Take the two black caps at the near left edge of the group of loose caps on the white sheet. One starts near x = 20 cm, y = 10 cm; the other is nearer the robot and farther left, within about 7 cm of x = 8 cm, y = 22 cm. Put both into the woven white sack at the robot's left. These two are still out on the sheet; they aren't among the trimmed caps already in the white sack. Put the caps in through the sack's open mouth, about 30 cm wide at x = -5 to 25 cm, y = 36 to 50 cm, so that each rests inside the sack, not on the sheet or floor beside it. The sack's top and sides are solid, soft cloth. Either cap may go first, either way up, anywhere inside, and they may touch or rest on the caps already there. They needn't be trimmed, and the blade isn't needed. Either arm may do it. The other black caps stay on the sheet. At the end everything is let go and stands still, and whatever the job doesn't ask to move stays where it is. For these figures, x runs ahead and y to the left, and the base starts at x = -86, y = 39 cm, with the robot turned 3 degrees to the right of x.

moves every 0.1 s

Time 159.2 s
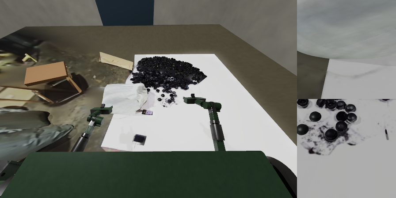C554 R599686390499568573600500502086e606652255 L399703372498568573600500502086e398654235 E500554

B501497505
R500504499 L498504497 B502494511
R500503499 L498504497 B503491516
L499503498 B503489519
R500502499 L499502499 B504488520
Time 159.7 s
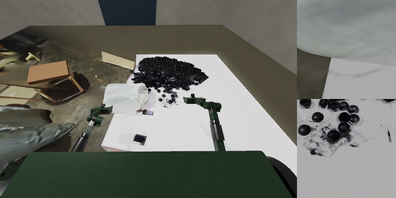C554 R599686390499568573600500502086e606652254 L399703372498568573600500502086e398654235 E500554

R500503499 L499502499 B504488521
L499502499 B504488521
B504488521
B504488521
B504488521
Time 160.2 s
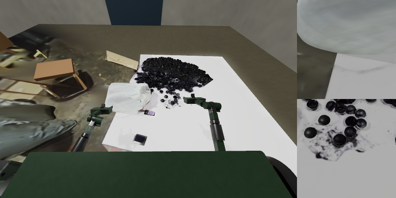C554 R599686390499568573600500502086e606652254 L399703372498568573600500502086e398654235 E500554

B504488521
B504489521
B504489521
B504489521
B504488520
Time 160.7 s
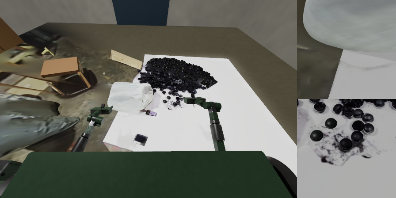C554 R599686390499568573600500502086e606652254 L399703372498568573600500502086e398654235 E500554

B504488520
B504488521
B504488521
B504488521
B503488521
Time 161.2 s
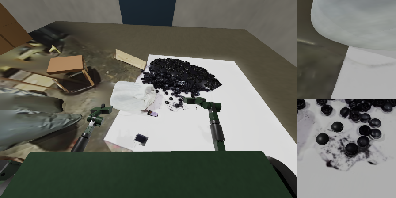C554 R599686390499568573600500502086e606652254 L399703372498568573600500502086e398654235 E500554

B503488521
B503488520
B504488521
B504488521
B504488521
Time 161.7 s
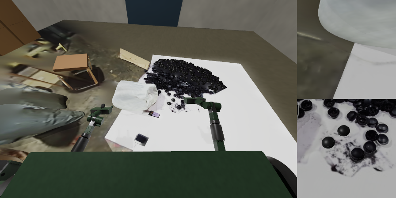C554 R599686390499568573600500502086e606652254 L399703372498568573600500502086e398654235 E500554

B504488521
B504488521
B504488521
B504488520
B504488520
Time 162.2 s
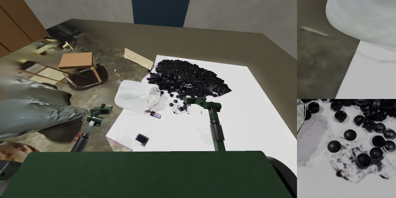C554 R599686390499568573600500502086e606652254 L399703372498568573600500502086e398654235 E500554

B504488521
B504488521
B503488521
B503488521
B503488521
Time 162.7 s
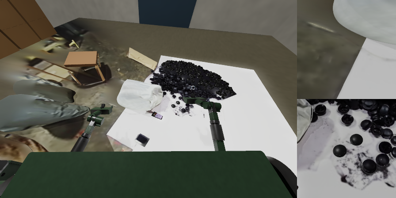C554 R599686390499568573600500502086e606652254 L399703372498568573600500502086e398654235 E500554

B504488521
B504488521
B504488521
B504488520
B504488520
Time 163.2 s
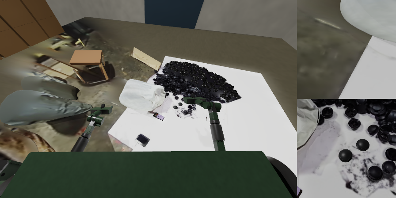C554 R599686390499568573600500502086e606652254 L399703372498568573600500502086e398654235 E500554

B504488521
B503488521
B503488521
B503488521
B504488521
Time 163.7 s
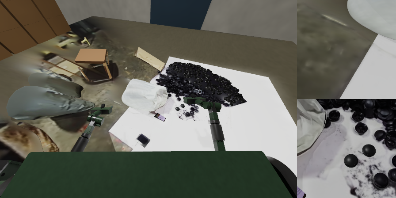C554 R599686390499568573600500502086e606652254 L399703372498568573600500502086e398654235 E500554

B504488520
B504488521
B504488521
B503488521
B503488521
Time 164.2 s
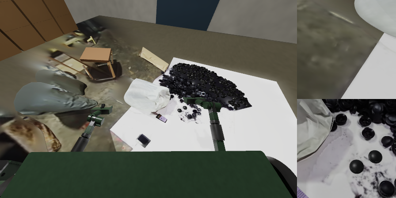C554 R599686390499568573600500502086e606652254 L399703372498568573600500502086e398654235 E500554

B503488521
B504488521
B504488521
B504488521
B503488520
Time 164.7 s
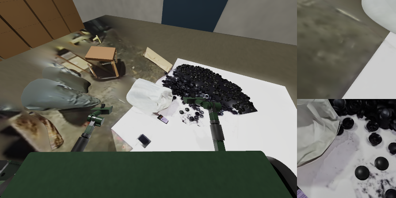C554 R599686390499568573600500502086e606652254 L399703372498568573600500502086e398654235 E500554

B503488520
B503488521
B503488521
B504488521
B504488521
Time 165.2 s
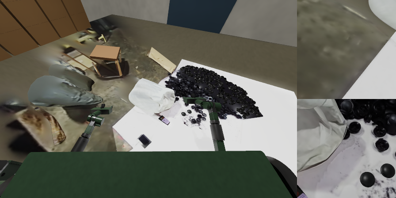C554 R599686390499568573600500502086e606652254 L399703372498568573600500502086e398654235 E500554

B504488521
B503487521
B503487521
B503488520
B503488520
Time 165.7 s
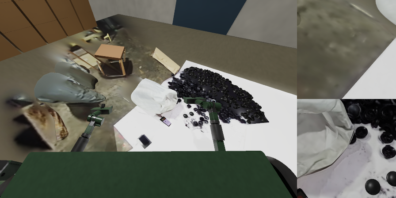C554 R599686390499568573600500502086e606652254 L399703372498568573600500502086e398654235 E500554

B503488521
B503488521
B504488521
B504488521
B504488521
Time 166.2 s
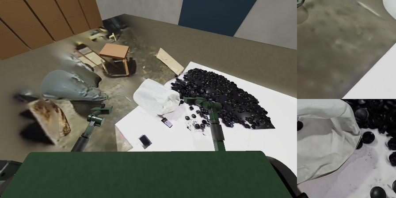C554 R599686390499568573600500502086e606652254 L399703372498568573600500502086e398654235 E500554

B503488521
B503488521
B503488520
B503488520
B503487521
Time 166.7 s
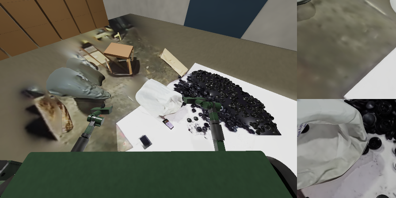C554 R599686390499568573600500502086e606652254 L399703372498568573600500502086e398654235 E500554

B503487521
B503488521
B503491515
B502494509
hold
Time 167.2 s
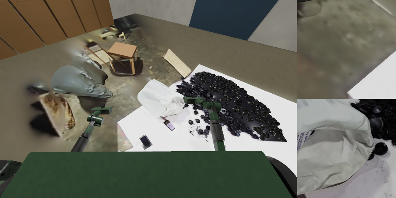C554 R599686390499568573600500502086e606652254 L399703372498568573600500502086e398654235 E500554

hold
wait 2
R501501500e500500500
R503507500499499500500e501499501
R505515500497497499500e503499502
R508522500496496499500e504499503
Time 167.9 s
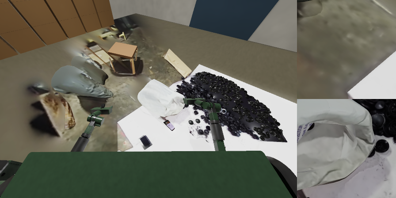C554 R600691389497570571600499505086e607652255 L399703372498568573600500502086e398654235 E500554

R511528499496495500500e505498503
R513533498496494500500e506498503
R516537497496494500500e507498505
R518539496496494500500e508497506
R521541493496494501500e508497506
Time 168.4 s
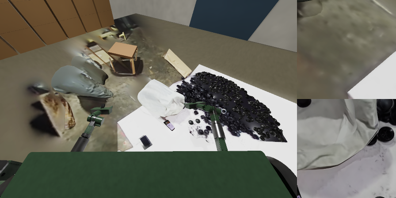C554 R608710388490576565598499518086e610651257 L399703372498568573600500502086e398654235 E500554

R523542491496494501500e509496507
R524543489497495501500e509496507
R525542487497496501500e509496507
R526542485497497502500e510496507
R527540484e510495507
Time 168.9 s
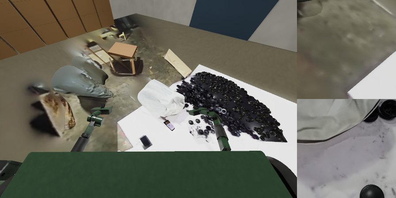C554 R619731382483579559596501527086e614649261 L399703372498568573600500502086e398654235 E500554

R527538481499500501500e509496506
R526537478498500500500e509496506
R525534478e509495506
R523532477499501500500e509496506
R520530476498502499500e508496505
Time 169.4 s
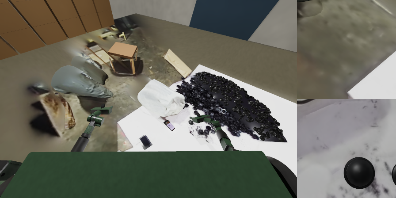C554 R633752369483580557596501527086e619647264 L399703372498568573600500502086e398654235 E500554

R518526476498502499500e507496504
R515523478498502499500e507496504
R512519480e506497504
R510515483498501499500e504497504
R507511488e503498503
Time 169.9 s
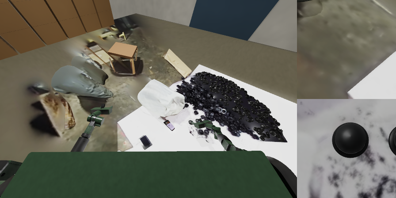C554 R639762360486582555597500525086e622645265 L399703372498568573600500502086e398654235 E500554

R504506494e502498502
R502502498e501499501
hold
hold
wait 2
R500504503501500500500
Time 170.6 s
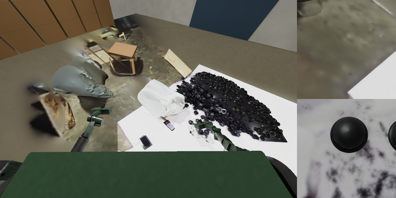C554 R640765358486583555597500525086e623645267 L399703372498568573600500502086e398655235 E500554

R500510506503500501500
R499510509504502502500
R499514507504501501500
R499511510504501502500e506507514 Le497516501
R500514507504500501500e504515507
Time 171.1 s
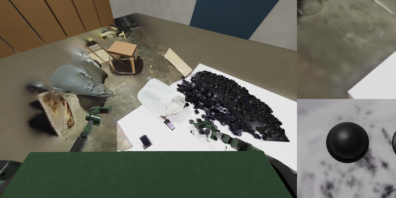C554 R640764361485579560597500525086e625640275 L399699372498569573600500503086e397654235 E500554

R500513508504501502500 L500498499
R499514507504500501500 L500495500
R499510503 L500495500
R499510504502500501500 L500494500
R499512506503500501500 L500492499
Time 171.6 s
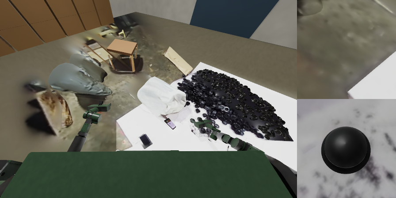C554 R640761365484575564597500524086e625640275 L399690372498569573600500503086e396654236 E500554

R499515507504500501500 L500495500
R499514507504501501500 L500496500
R499514506504500501500 L500495500
R499514506504500501500 L501493499
R499515506504500501500 L500493499
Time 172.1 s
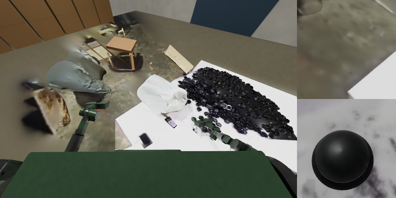C554 R640757368483570569597500524086e625641274 L399681372498569573600500503086e395654238 E500554

R499515507503500501500 L500493499
R499510504 L500493500
R499505502501500500500 L500493500
R500503501e509493513 L500491499
R500505504e506501509 L500492499
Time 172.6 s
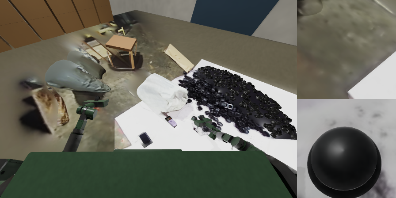C554 R639756369482568571597500524086e626639276 L399675371498569573600500503086e394653240 E500554

R500508505 L500495499
R499506503501500501460 L500498500
R500502500501500500460
R500501500500500500460 L500497500
R499502498499500500460e503495506 L500497500
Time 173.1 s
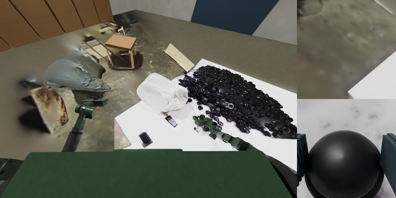C554 R640754371482567572597500524053e626640275 L399671371498569573600500503086e394653241 E500554

R499501500500500500460e504495507 L500498500
R499500500500500500460e499497506
Re497498506
R498497498e482515482
R498490500e475521471
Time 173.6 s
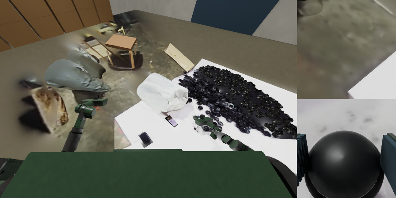C554 R640752372482567572597501523053e623642271 L399671371498569573600500503086e394653242 E500554

R492489499
R500491496
R503491496
R505491496
R506490496
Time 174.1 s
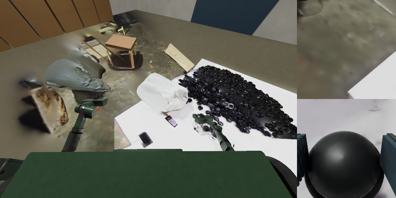C554 R636745373480566572597502525053e618648261 L399671371498569573600500503086e394653242 E500554

R507491496
R509496495
R510502495
R511504495
R512504495
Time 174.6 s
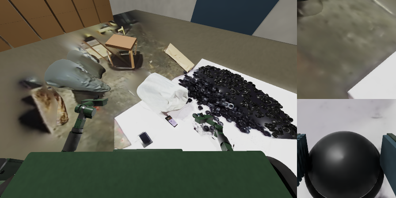C554 R635742373480566572597502525053e617649258 L399671371498569573600500503086e394653242 E500554

R512504495
R512503496
R507503497
R504502498
R503501499
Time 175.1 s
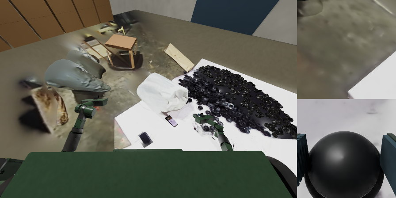C554 R637743372481567572597501525053e617649258 L399671371498569573600500503086e394653242 E500554

R502501499
hold
hold
R486501512500499501490e496499510
R451498540500495502490e486494534
R413489569500490502490e475486559
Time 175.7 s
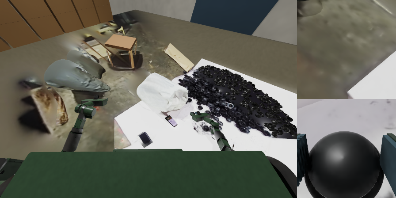C554 R624743382477567570596502529053e614647266 L399671371498569573600500503086e394653242 E500554

R395477582501487501490e469478570
R405470574502488499490e471474565
R438475549501491498490e481480542
R474489520501496499490e493491518
R496497505
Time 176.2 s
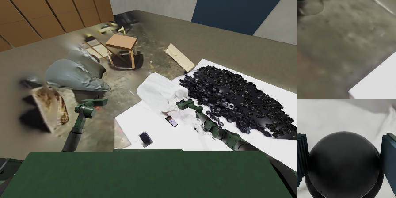C554 R591732407468566568590500543053e603637290 L399671371498569573600500503086e394653242 E500554

hold
hold
hold
R497504504
R494507509
R493505512
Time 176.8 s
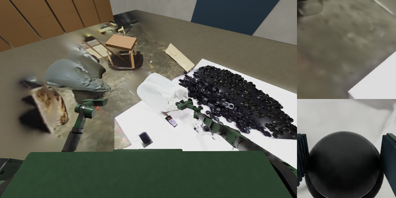C554 R589734408468567567590500544053e603634295 L399670371498569573600500503086e394654242 E500554

R493503513
R493507511
R493508511
R493508511
R493508511 L501498499
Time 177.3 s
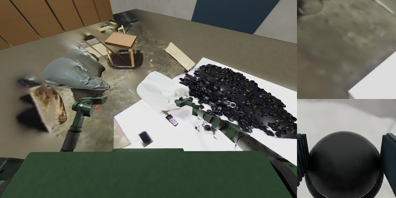C554 R586730414468566568590500543053e603629300 L399664371498569573600500503086e393653245 E500554

R495505507 L500496499
R496504508 L500495500
R495505510 L500494500
R493507512 L500496500
R493507512 L500496500
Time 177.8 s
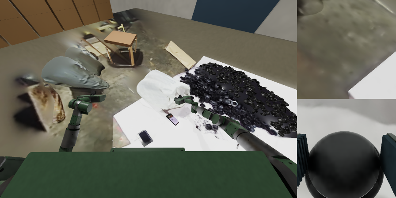C554 R583726419468566568590500543053e602625305 L399657371498569573600500503086e393652249 E500554

R493507512499500500490 L500496499
R493506512 L500495500
R494505513 L500495500
R494506512 L500494499
R496505508 L500494499
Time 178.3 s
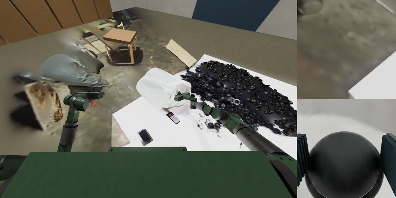C554 R580720425468567567590500543053e601619310 L399649371498569573600500503086e392651254 E500554

R495505508 L500494500
R494505511 L500493500
R493505513 L500495499
R494505513 L500495499
R494506512 L500495500
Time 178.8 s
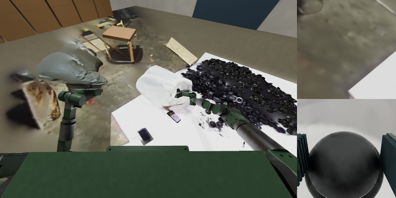C554 R577714430468567567590501543053e600614314 L399641371498569573600500503086e392650260 E500554

R494506512e495513506 L500494500
R494506513 L500494499
R493506512 L500493499
R496504508 L500493500
R496504507 L500492500
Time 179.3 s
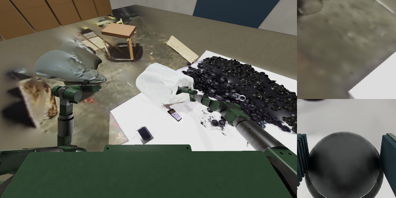C554 R574706435468567567590501543053e598610318 L399631371498569573600500503086e392647268 E500554

R495504508 L500492499
R495504509 L500494499
R496503508 L500494499
R496504507 L500494500
R497503507 L500494500
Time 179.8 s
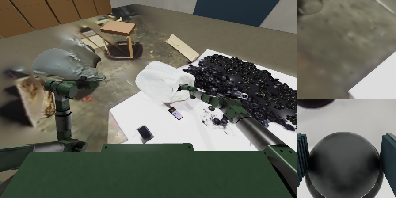C554 R572700439468567567590501543053e597605320 L399623371498569573600500503086e391643275 E500554

R497503506e502510501 L500495499
R497503506e502510500 L500495499
R499503503 L500495500
R499503502 L500495500
R499503502e499510498 L500495499
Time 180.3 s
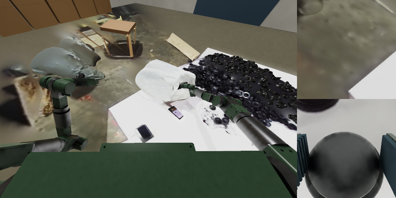C554 R570697441468567567590501543053e597604321 L399618371498569573600500503086e391641280 E500554

R499504502e498512497 L500496500
R500506501 L500497500
R499505502
R499504502
R499504502
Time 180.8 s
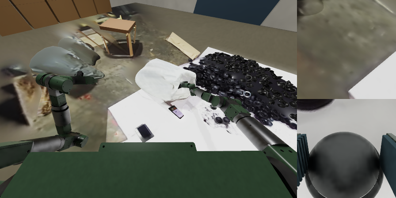C554 R570695442468567567590500543053e597604321 L399615371498569573600500503086e391639283 E500554

R499504502
R498503502
R499503501e499514495
R499504502e500514496 L500498500
R499506501
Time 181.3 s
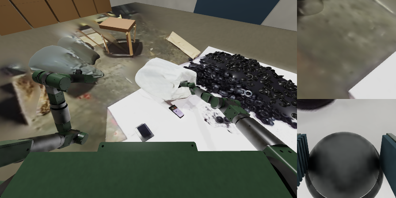C554 R570694443468567567590501543053e596605320 L399611371498569573600501503086e391637286 E500554

R499505501
R500502501500500500535
R500501500500500500535
R500501500500500500526
R500501500500500500507
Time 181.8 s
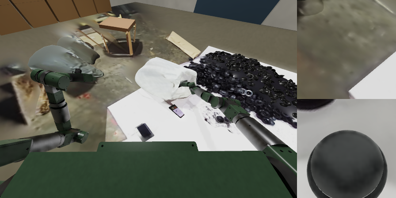C554 R569693443468567567590500543086e596605321 L399610371498569573600501503086e391636287 E500554

hold
hold
hold
hold
hold
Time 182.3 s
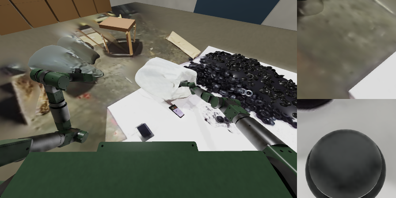C554 R569693443468567567590501543086e596605320 L399610371498569573600501503086e391636287 E500554

hold
hold
hold
hold
R500500500e500502499
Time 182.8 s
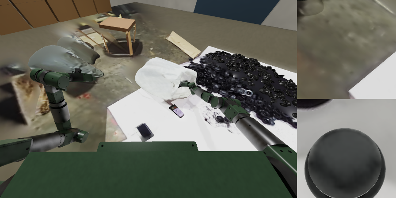C554 R570693443468567567590501543086e596606320 L399610371498569573600501503086e391636287 E500554

R499499501501500501500e501506497
R499497501502499502500e501510494
R499495500502499503500e502515491
R500494498502499504500e502519488
R503494496502498504500e503522485
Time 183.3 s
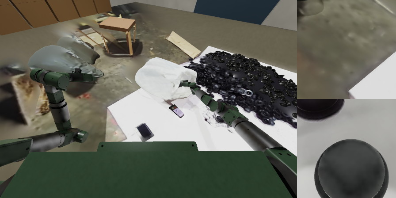C554 R569690443463563568589504545086e596612316 L399610371498569573600501503086e391636287 E500554

R505492493502498504500e503524483
R507490490502498503500e503527479
R511491485502498503500e503528476
R515490482501498503500e504528474
R518491477e504528472
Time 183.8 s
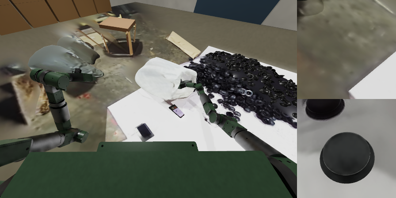C554 R573684438457559569587507548086e598624306 L399610371498569573600501503086e391636287 E500554

R521490472501499500500e504530468
R524491467e504529466
R526492464499501499500e504526466
R527493461498501498500e504524466
R527493459498501497500e504522466
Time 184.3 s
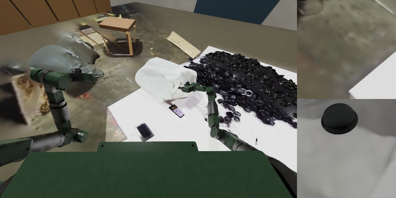C554 R588677419458559569588506548086e601639288 L399610371498569573600501503086e391636287 E500554

R527493459498502496500e504520467
R525493459498502496500e504517468
R523494460497502496500e504515471
R520495463497502496500e503512474
R517495468498502497500e502510477
